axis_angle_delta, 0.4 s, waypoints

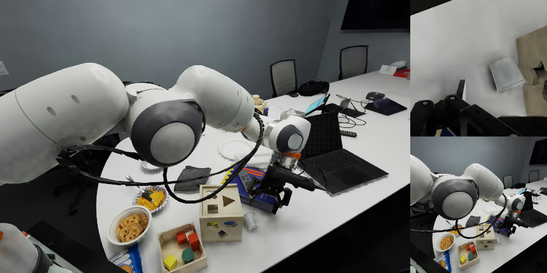R 482 -396 74, -50 19 -84, -26 90 36, 88. Camera 23 -415 646, 77 38 -51, 42 -91 -5

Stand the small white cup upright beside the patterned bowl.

position: -2.7 1.4 -4.7; rotation: 0.35 0.13 -0.93 0.5; gripper: 8.7
